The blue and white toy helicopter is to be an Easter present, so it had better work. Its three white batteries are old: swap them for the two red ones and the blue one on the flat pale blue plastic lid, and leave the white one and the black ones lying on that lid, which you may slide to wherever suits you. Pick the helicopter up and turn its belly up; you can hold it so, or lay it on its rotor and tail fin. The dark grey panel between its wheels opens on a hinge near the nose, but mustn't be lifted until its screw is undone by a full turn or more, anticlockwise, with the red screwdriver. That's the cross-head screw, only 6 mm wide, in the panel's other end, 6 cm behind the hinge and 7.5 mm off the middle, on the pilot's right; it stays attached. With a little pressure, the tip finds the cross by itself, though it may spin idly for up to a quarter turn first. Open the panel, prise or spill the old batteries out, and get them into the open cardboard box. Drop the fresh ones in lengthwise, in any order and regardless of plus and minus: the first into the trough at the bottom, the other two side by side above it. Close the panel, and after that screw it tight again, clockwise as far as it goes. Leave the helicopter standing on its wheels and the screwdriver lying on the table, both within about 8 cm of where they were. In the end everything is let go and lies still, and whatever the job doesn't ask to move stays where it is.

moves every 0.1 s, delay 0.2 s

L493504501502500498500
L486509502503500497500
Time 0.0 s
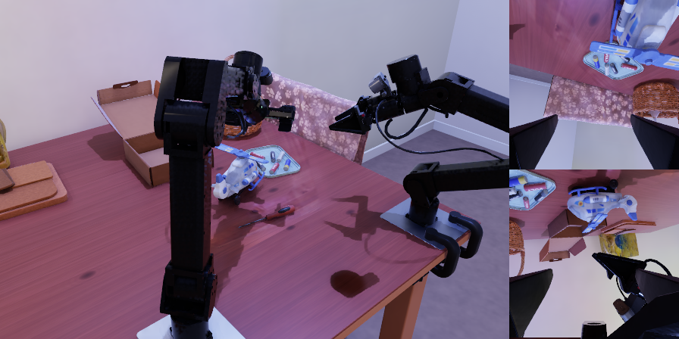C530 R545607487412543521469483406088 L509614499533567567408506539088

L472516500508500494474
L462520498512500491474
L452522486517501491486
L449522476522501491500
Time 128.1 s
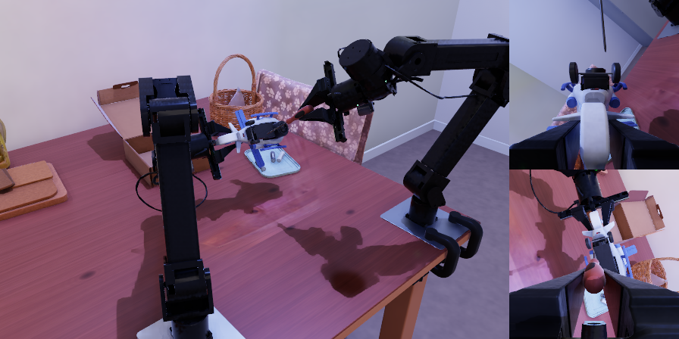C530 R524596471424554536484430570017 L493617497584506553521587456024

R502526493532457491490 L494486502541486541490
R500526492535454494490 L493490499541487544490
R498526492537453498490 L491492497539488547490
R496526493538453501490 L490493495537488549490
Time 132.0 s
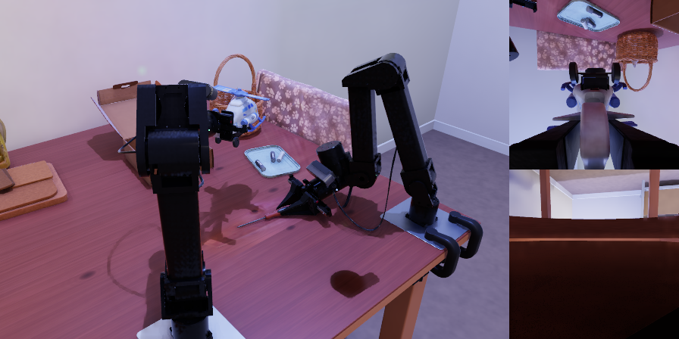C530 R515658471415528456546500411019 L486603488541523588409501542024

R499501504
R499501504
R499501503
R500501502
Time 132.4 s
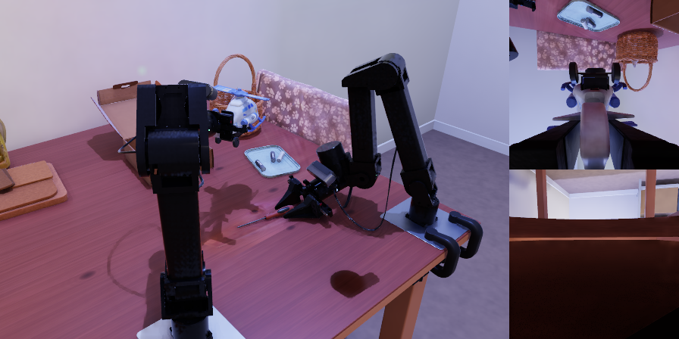C530 R516657470415528455547499412038 L486603488541523588409501542024

R501496503
R502491502
R503478504 L500501500
R504467505 L500503500
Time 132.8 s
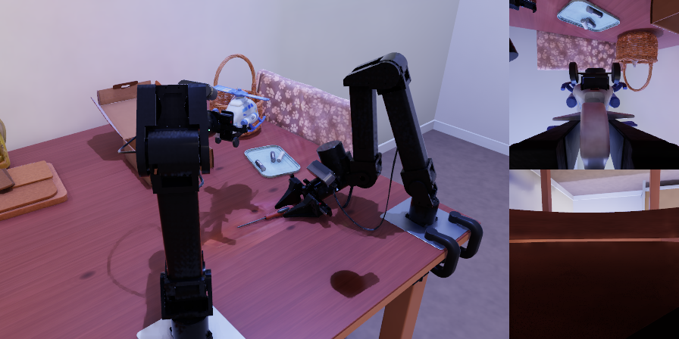C530 R516657471415530457544498410038 L486603488541523588409501542024

R504461514501503499500 L500512501
R504460522501508495500 L500520501
R508462537500519489500 L500532501
R512465547499527485500 L500539502
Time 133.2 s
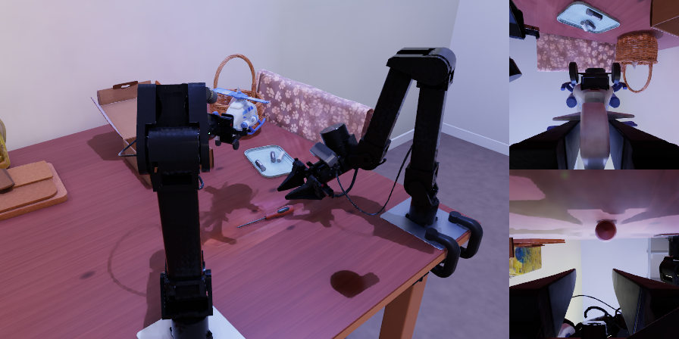C530 R517645476413531462539497408038 L485607488541524588409501542024

R526466549498533481500 L500544502
R538465547498536480500 L501545502
R554468534498535480500 L501537501
R564470522498534481500 L501530500503500501490
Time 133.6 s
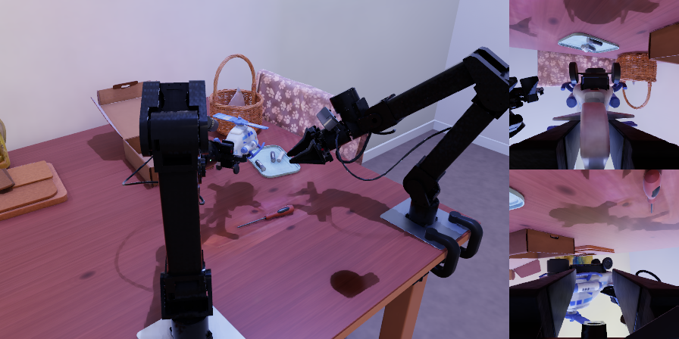C530 R526629497414551501495493400038 L485626489541525588409503542024

R563476508498528484500 L500518500503500501490
R558480500499523488500 L500511500
R542486496500515492500 L501504500
R527488496501510496500
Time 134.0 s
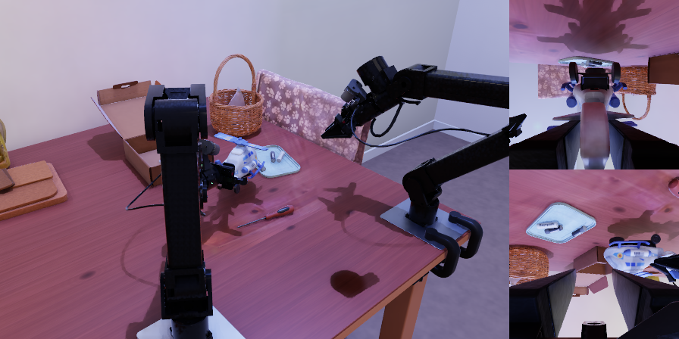C530 R550620502435570531455497411038 L485636488541524588409502542024

R511490498502504499500
R501490500503500502500
R496490501503498504500
R495489501503498504500
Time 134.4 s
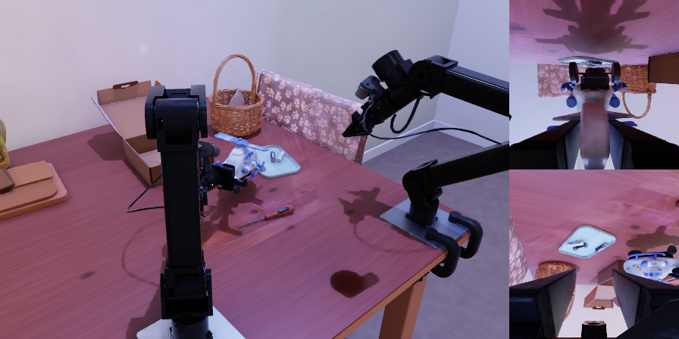C530 R558620501444574536446500416038 L485636488541523588409501542024

R494490500503497504500
R494490500503497504500
R495491500503498503500
R497494500502499502500
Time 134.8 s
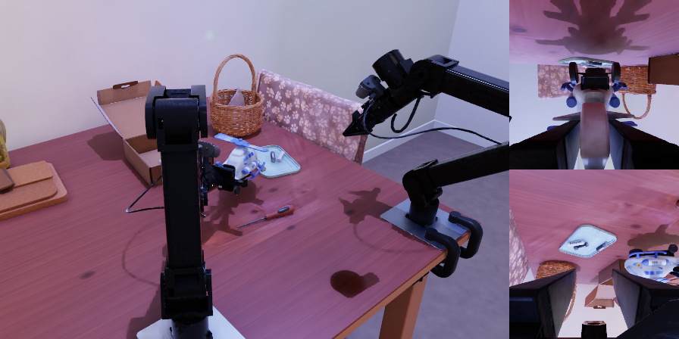C530 R557619501443574536446500416038 L486636488541524588409501542024

R499497501
hold
hold
hold
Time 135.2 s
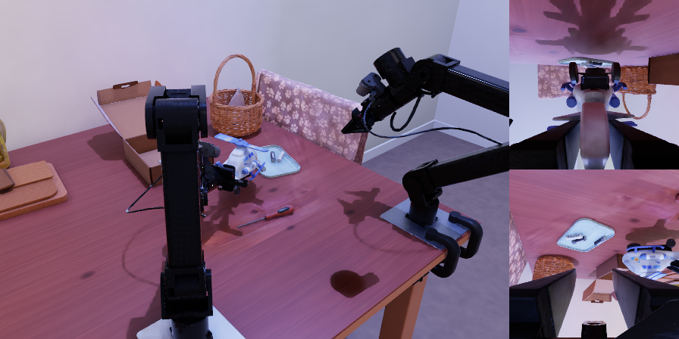C530 R556617501441572537447500415038 L486636488541524588409501542024

hold
L500502500
L500504500
L500508500
L500510500
L500512500
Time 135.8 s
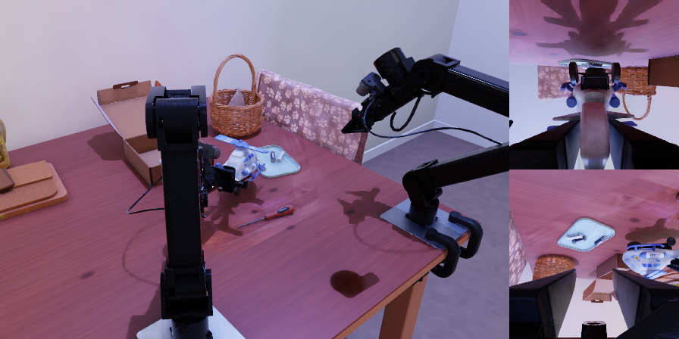C530 R556617501441572537447500415038 L486637488541524588409501542024

L500512500
L500510500
L500507500
L500503500
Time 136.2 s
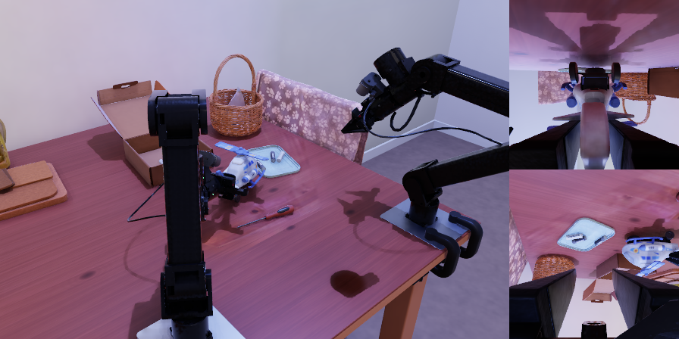C530 R556617501441571537447500415038 L486643488541524588409501542024

L500503500
L500503500
L500502499
L500502499
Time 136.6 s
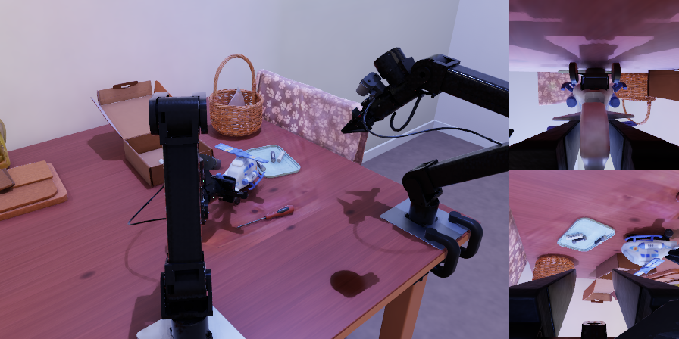C530 R556617501441571537447500415038 L486643488541523588409500542024

L500502499
L500502499
L500502499
L500502499
L500502499
L500502499
L500502500
L500502500
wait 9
L500501499500500500529
L500501499500500500529
L500501500500500500523
L500499500501500500505
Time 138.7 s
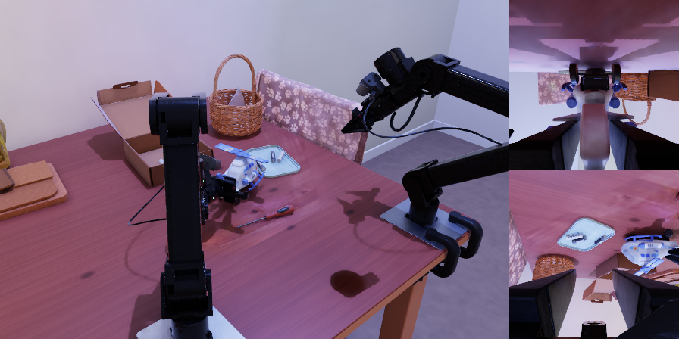C530 R556617501441571537447500415038 L486644488541524588409501542047

hold
L500498500
hold
hold
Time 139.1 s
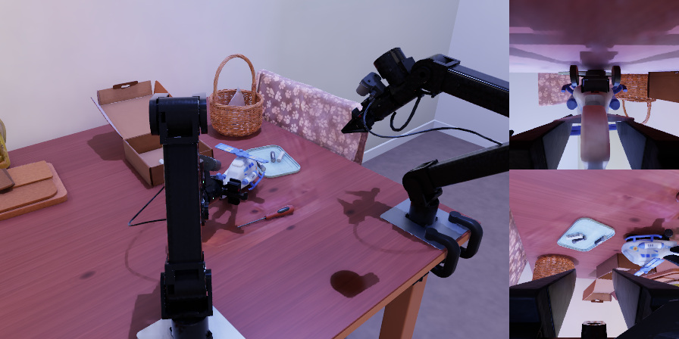C530 R556617501441571537447500415038 L486644488541523588409501542052

L499499499
L498500496
L497500494
L494499488
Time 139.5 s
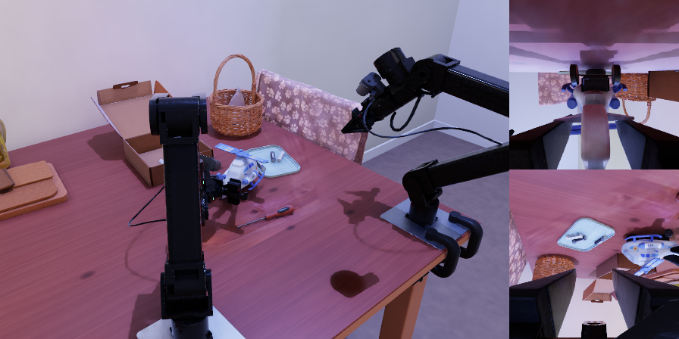C530 R556617501441571537447500415038 L485644488541523588409501542052

L491498482
L486498474
L485498468
L481492465501500501500
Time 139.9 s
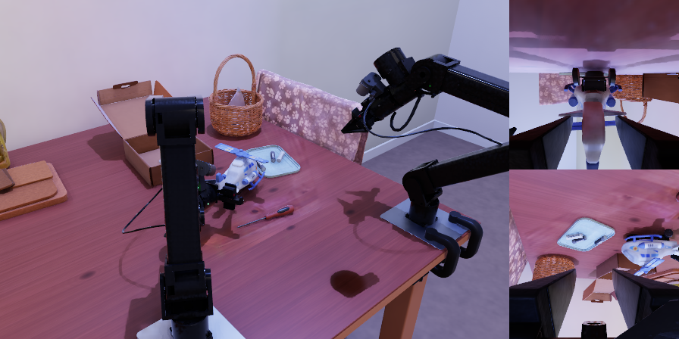C530 R556617501441571537447500415038 L481645481540524589409502541052

L479485465501498501500
L470479470500492502500
L464477474499487502500
L453474476499479503500
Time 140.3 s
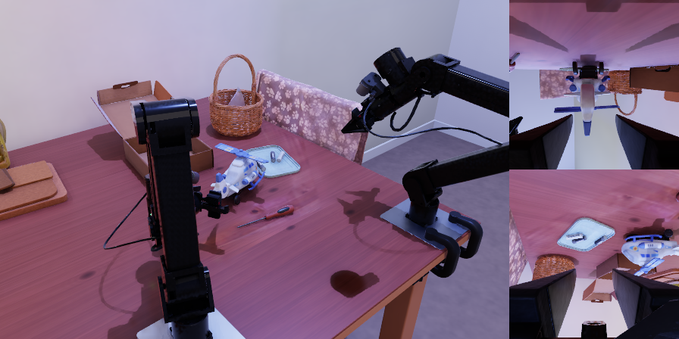C530 R556617501441571537447500415038 L474640469536522591407500537052

L447474475498473504500
L442477469497467504500
L443480462497465503500
L452487459497468502500
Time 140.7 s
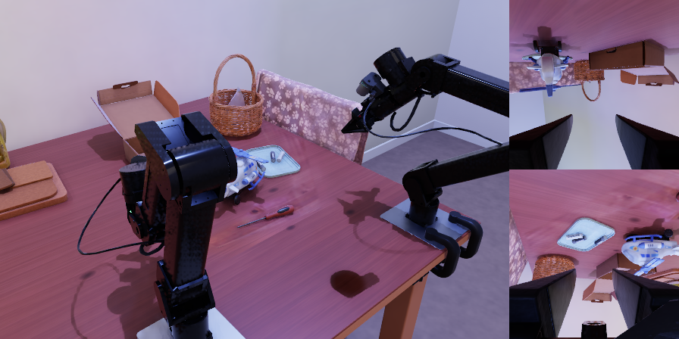C530 R556617501441571537447500415038 L452625458502520598400492503052

L462491460497472501500
L475497469497480500500
L484499478498485500500
L492500489499492500500
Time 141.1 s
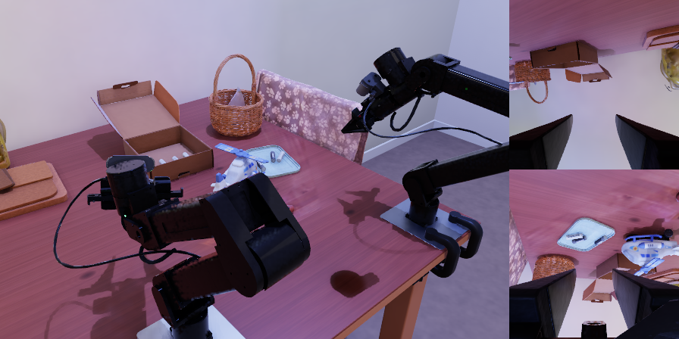C530 R556617501441571537447500415038 L438620445469521593405488471052

L496499495500497500500
L498499498
hold
L501498500
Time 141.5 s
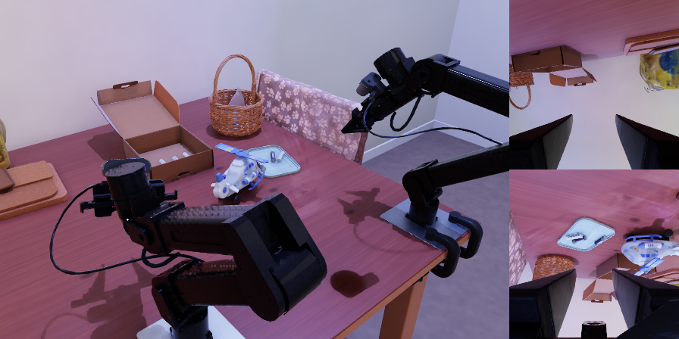C530 R556617501441571537447500415038 L435621441460523589408488462052

L501498500
hold
hold
hold
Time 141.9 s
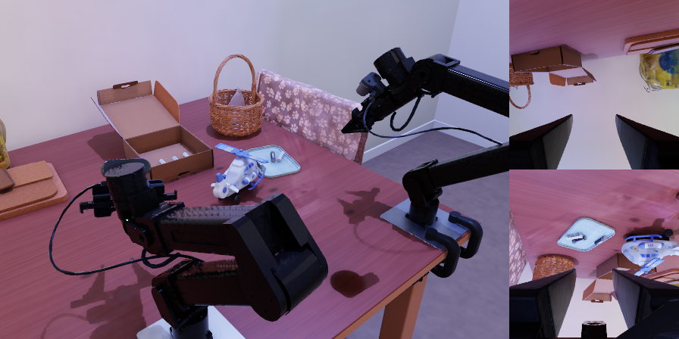C530 R556617501441571537447500415038 L435620441460522589408488462052

hold
hold
hold
hold
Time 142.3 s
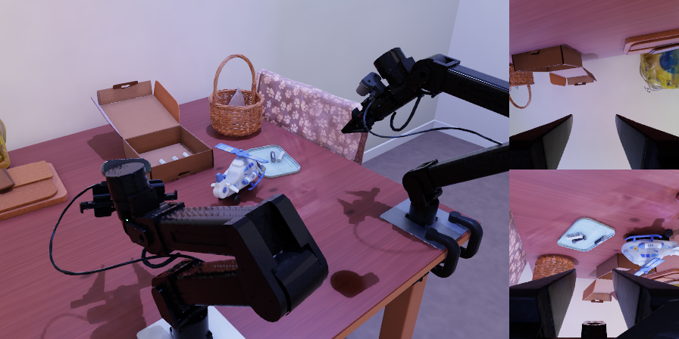C530 R556617501441571537447500415038 L435620441460522589408488462052

hold
hold
hold
hold
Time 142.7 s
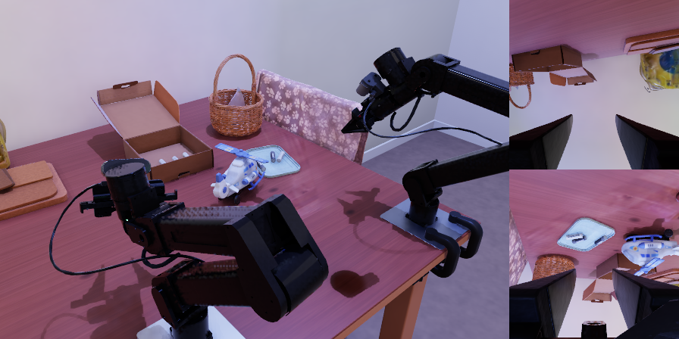C530 R556617501441571537447500415038 L435620441460522589408488462052

hold
hold
hold
hold
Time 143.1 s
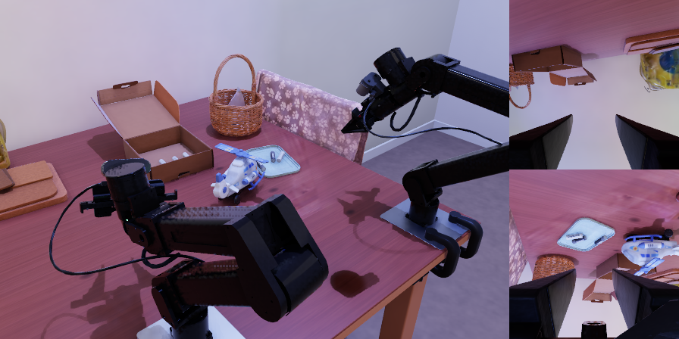C530 R556617501441571537447500415038 L435620441460522589408488462052

done
